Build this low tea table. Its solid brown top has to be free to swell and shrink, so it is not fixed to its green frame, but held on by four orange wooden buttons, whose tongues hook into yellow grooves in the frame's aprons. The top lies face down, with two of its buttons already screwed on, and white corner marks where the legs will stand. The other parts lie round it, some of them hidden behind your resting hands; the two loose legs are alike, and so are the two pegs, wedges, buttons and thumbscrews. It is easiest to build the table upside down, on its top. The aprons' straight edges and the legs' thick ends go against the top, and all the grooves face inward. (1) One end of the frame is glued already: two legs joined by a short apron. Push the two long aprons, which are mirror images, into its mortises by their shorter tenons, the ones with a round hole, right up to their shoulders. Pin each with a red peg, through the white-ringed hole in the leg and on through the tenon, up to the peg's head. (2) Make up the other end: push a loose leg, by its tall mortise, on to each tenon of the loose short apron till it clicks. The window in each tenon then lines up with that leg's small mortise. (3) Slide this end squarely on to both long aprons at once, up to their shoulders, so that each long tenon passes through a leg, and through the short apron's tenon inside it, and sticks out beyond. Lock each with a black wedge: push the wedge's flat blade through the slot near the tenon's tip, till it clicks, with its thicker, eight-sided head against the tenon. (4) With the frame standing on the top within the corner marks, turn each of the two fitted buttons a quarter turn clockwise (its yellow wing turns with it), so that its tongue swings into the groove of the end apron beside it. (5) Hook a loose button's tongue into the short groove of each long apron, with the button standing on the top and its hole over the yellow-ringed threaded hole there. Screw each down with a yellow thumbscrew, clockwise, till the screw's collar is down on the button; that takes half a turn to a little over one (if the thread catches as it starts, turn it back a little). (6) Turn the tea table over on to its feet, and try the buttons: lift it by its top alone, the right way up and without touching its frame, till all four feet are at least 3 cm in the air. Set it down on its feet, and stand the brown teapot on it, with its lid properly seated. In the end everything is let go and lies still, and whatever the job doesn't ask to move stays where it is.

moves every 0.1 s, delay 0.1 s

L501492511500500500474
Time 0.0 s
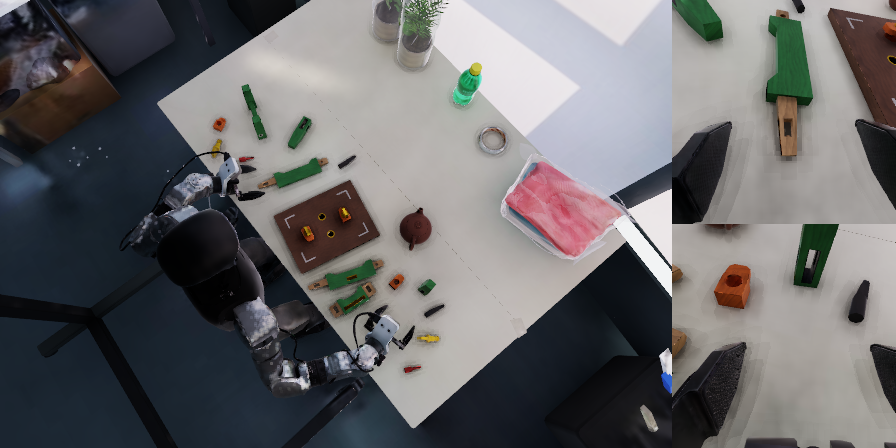C575 R539806271561546564577485437082e466776232 L443802364586544526537480409082e378776316

L502484522500500500474
L503480535499494501485
L502481541498487503500
L500488538497476505500
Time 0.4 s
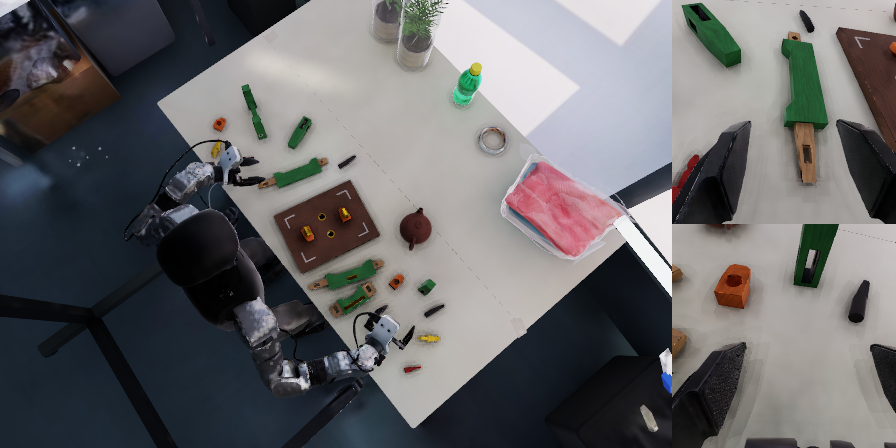C575 R539806271561546564577485437082e466776232 L445796372586543528540480410057e380777323

L498495531496468507500
L497499523496464508500
L496502520497464509500
L495505517497464510500
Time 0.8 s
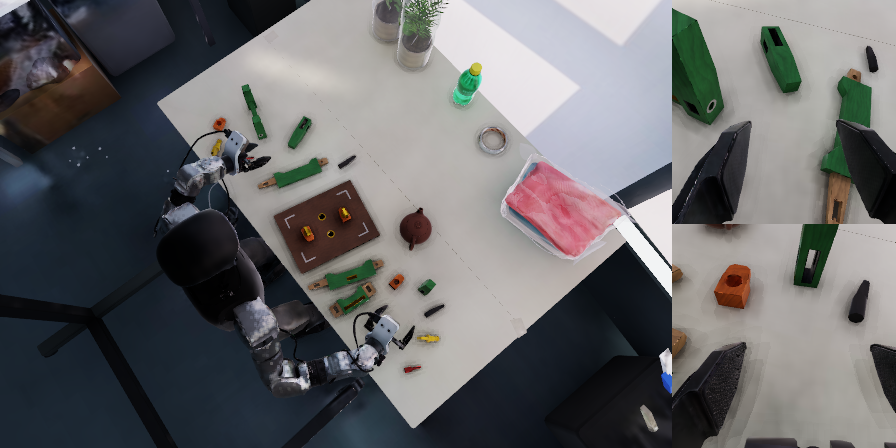C575 R539806271561546564577485437082e466776232 L447793384567549556571480433056e393784328

L495507517497464510500
L495507516497463510500e551506499
L492508518497462511500e542500499
L498509516497464509500
